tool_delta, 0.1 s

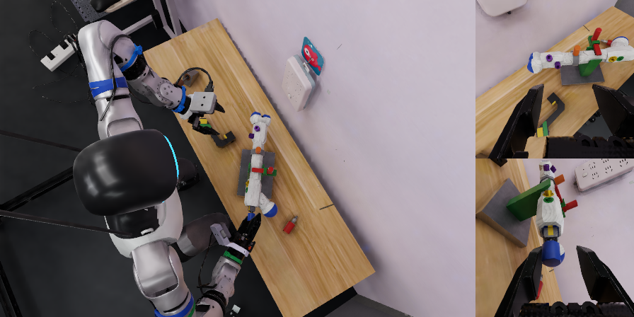R 47 954 102, 47 9 88, 38 -92 -10, 41. L -50 857 343, 76 63 -15, -21 1 -98, 60. Camera 1067, 0 96 27, 100 0 0

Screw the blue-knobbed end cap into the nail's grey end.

R505492495491512466501 L500500500500500500499
